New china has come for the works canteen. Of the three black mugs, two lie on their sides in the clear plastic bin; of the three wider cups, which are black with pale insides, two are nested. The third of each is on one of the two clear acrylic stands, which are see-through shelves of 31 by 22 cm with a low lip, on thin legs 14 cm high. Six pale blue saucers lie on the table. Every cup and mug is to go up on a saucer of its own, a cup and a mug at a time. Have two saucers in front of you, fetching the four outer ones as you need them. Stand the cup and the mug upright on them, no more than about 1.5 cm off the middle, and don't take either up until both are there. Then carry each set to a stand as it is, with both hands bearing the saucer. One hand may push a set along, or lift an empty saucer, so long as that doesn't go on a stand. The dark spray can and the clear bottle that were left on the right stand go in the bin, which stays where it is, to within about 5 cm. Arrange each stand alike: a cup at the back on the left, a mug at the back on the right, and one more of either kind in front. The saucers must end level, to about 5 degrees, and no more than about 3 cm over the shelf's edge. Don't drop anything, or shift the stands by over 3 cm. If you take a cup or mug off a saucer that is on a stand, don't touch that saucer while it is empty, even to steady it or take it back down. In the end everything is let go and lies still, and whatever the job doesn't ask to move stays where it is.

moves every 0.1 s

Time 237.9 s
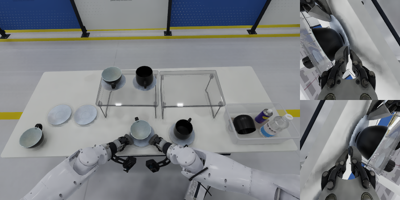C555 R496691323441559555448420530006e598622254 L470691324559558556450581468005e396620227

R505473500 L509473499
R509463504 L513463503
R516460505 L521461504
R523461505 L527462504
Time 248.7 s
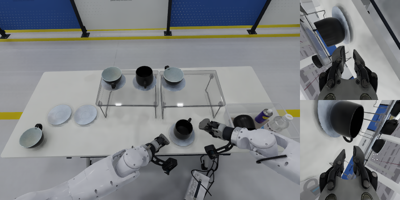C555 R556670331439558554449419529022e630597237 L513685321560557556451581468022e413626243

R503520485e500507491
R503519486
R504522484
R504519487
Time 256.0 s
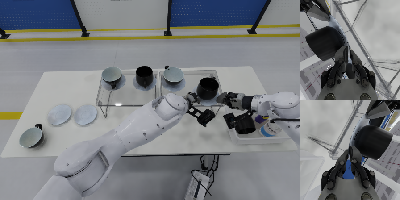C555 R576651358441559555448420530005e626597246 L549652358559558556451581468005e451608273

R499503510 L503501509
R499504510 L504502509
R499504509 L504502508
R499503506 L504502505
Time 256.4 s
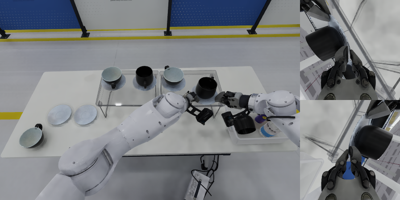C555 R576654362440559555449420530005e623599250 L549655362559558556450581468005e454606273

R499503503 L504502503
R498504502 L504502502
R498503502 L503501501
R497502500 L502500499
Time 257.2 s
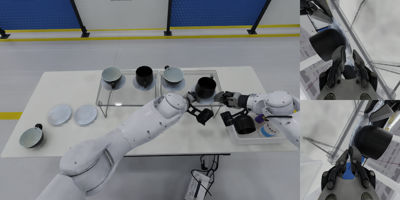C555 R575655363440558555449419529005e622600251 L549655362559557557451581469021e455606273

L498498501
hold
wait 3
R501500500 L495496498
R501498500 L490493495
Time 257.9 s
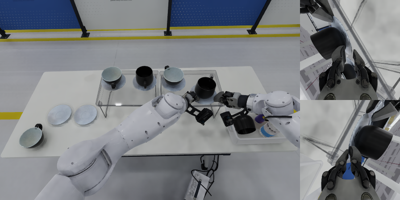C555 R575655363440558555449419529005e622600251 L548654361559557557451581469022e452607273

L485489494
L484485492
R500499500500508500496 L485480493
R499499500500516500496 L488479493
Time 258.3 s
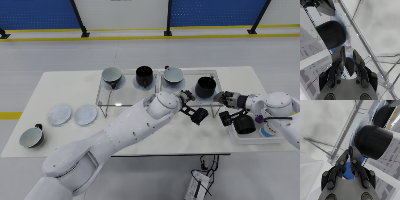C555 R575655363443559557450420532005e623599250 L542649359559558557451581468022e444608273

R497499499501518500496 L494486496
R496499499501517500496 L499495499
R496498501500518500496
R497498504500519501496
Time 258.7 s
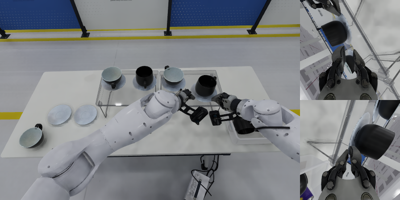C555 R574655363463559572461420546006e624602245 L541646358559557557451582469022e441608273

R499498510501516501496
R501498515500513501496
R505498519500510501496
R509498522501507500496
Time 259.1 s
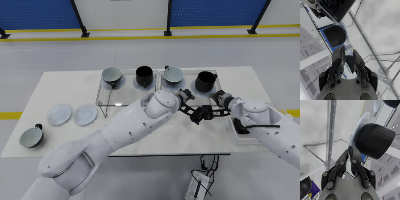C555 R573655368475558577470420551006e620606248 L540646358559557557451582469022e441608273

R512498522501506500496
R511498519500505500496
R509498514500504500496
R508498512500504500496
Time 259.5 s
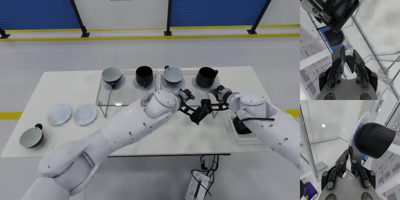C555 R575655375479558578472420552005e616607252 L540646358559557557451582469022e441608273

R508499511500503500496 Le498495503
R508499511500503500496 Le498495503
R507499510500503500496
R506499509
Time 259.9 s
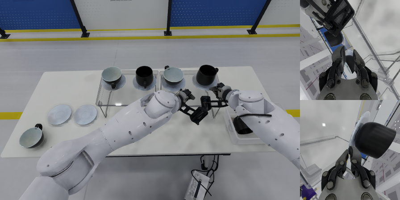C555 R576655378480559579473420553005e614608254 L540646358559557557451582469022e441607273

R507499503501502500518
R508498498501502500518
R505497498500501500514
R502497500
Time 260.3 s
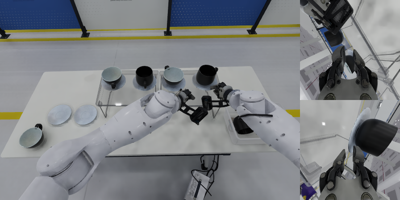C555 R578655378482559579473420553022e615607254 L540646358559557557451582469022e441607273

R502498501
R502498501
R502498501
R502499501
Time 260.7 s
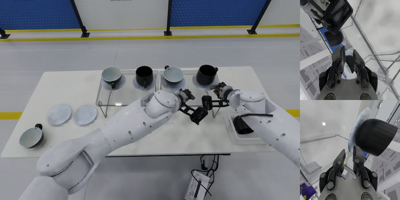C555 R578655378482559579474420554022e615607254 L540646358559557557451582469022e441607274

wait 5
R504494493 L491503494500499500500
R508489486 L482505489500497499500
R511483480500498498500 L479508486499496499500
R511479477499496497500 L481506485499496499500
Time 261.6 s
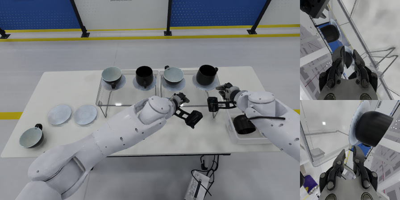C555 R583650372482559578472421554022e620604249 L533648354557557560453582467022e434610270

R507482483499497498500 L488504489
R507494485498493493513 L485505489500497499500
R511504482495488488513 L479505488500496499500
R516507482494487486518 L475508486499496499500
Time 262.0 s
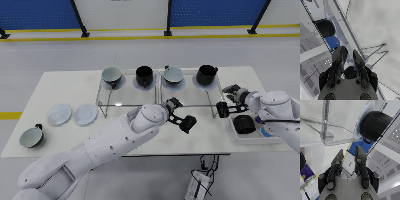C555 R588648365480565573456427553036e626598244 L525650350554556563456582464022e427614265

R514506484495486487511 L476507487499496499500
R514507484494486487516 L475508489500495499500
R517507484494487486511 L475508491500495499500
R517507484495487486516 L475508492499495499500e479501488
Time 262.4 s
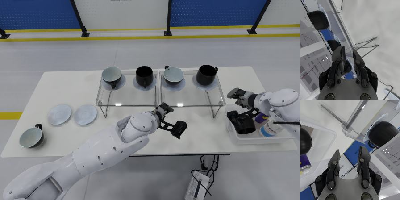C555 R594651358480575564433443546056e629592243 L515653346550556567459583461022e419617259

R516508484495487487511 L474507493500495499500e479500488
R516508484494487487516 L473508494500496500500
R516507484494487487511 L474509494499496499500
R517507484495487487516 L473507497500495499500
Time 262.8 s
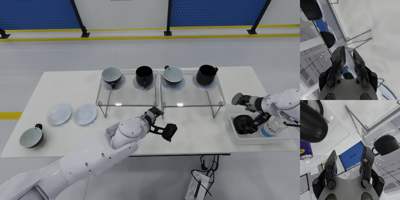C555 R601654352484583554415461535075e631588242 L503656344546555570463583458022e411617254

R517507484495487486511 L473508497500495499500
R516507483494487486516 L473509498500496499500
R515507484494487487511 L472509498500496499500
R515507484495487487516 L472508498500495500500
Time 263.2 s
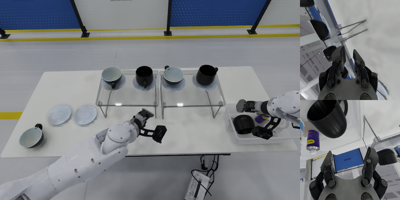C555 R608656346491588546405479522092e632585241 L493659343542554573466584457022e405617249

R515507484495487487511 L473508498500495500500
R514507483494487487516e502480502 L474508498500496499500
R514507483494486487511e502471505 L472509498499495499500
R510504490497492491506 L469509498499495499500
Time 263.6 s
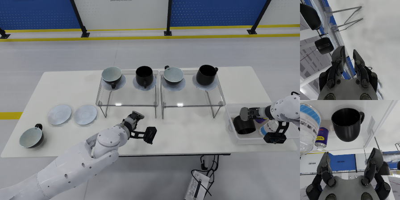C555 R615659339501593538400500503112e633578241 L480662342537554576471584454022e399615243

R505501496499498497500 L467509498500494499500
R499500500 L465511498500494499500
L478508498500496500500
Re499489504 L477507498499496500500
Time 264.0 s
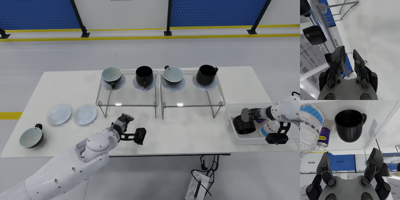C555 R615660339501593537400501502112e633576242 L468666341531554578475584452022e394613238

Re499487505 L471508498500495499500
R502500500 L464511499500494499500
L477509498499496500500
L476508498499496500500
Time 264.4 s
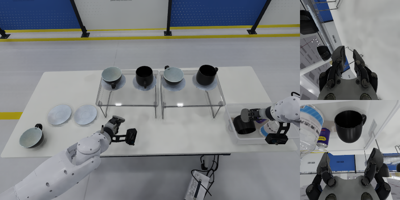C555 R615660338502593537400501501112e633574242 L458669341527554580479584451022e391611234

L470508498500495499500e493498486
Re498488504 L463512498500494500500e492498485
Re498487505 L476508499500496500500
R503499499 L476508499500496500500
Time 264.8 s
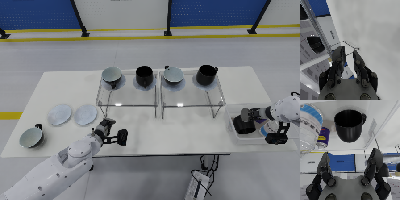C555 R615660339502593537400501501112e632571244 L446672340521553582483585450022e388610230

L471508499500495499500
L463512498499494499500
L476508499499496499500
Re497488505 L475508498499496500500
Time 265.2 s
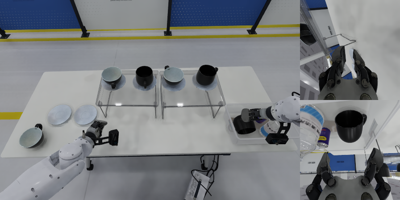C555 R615660339501593537400501502112e632570244 L434675339516553583488585448022e386608227

Re497487506 L471509498500495499500
R502500499 L463512498500494500500
L476509498500496500500
L475508499500496500500
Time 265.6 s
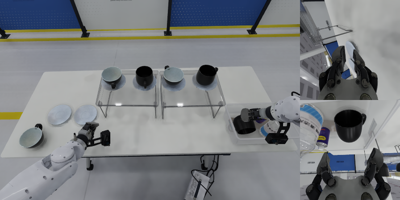C555 R615660339502593537400501501112e632568245 L423678339511553584492585448022e385606225

L470509499500495499500
Re497489505 L464510498499494500500
Re496489506 L476508498499496500500
R503500500 L481506499500497500500
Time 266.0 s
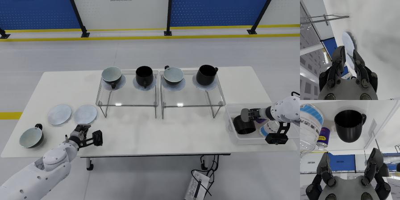C555 R615660339502593537400501501112e631565246 L412682338506553585496585448022e384605223

L482506499500497499500
L482506498500497500500
L485504499500497500500
Re497491504 L489504499
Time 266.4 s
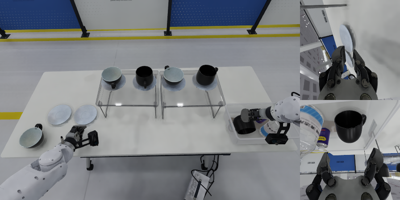C555 R615660339501593537400501501112e631565246 L405683338503552585499585448022e383605223

Re497490505 L491503500
R502499500 L492503499500499500500
L492502499
L492502499499498500500
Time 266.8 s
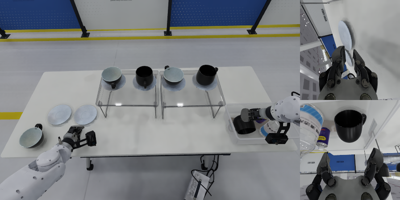C555 R615660339502593537400501501112e630563247 L403684337502552585499585448022e383605222

L492502499
L495502500e501504497
L497502500e502504497
Re498495503 L500501499
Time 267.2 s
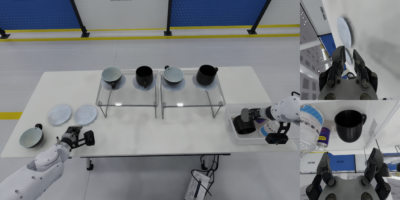C555 R615660339501593537400501502112e630563247 L400685337500553585500585447022e383605222

Re498495503
hold
hold
hold
hold
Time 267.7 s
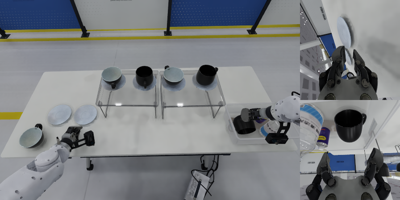C555 R615660339502593537400501501112e630562247 L400685337500553585500585447022e383605221

hold
hold
hold
L501508506
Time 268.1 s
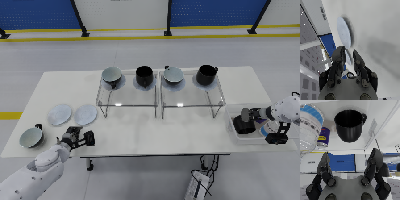C555 R615660339502593537400501502112e629562248 L400685338501553585500585447022e384606222

L502515511501499499500
L501515516
L499512518
L498505518
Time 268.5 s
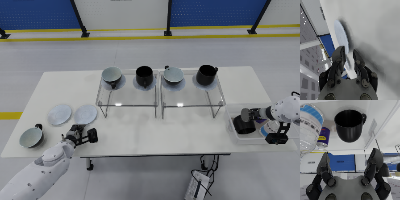C555 R615660339502593537400501502112e629562248 L401690343501552585501585448022e388612226

L499502515
L499503510500500500478
L500505507500500500478
L499504503500500500490
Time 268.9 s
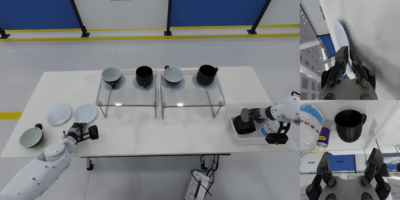C555 R615660339502593537400501502112e629562248 L401691348501552585501585448004e391614229

L500503501
L500502499
L500502499
L500491499
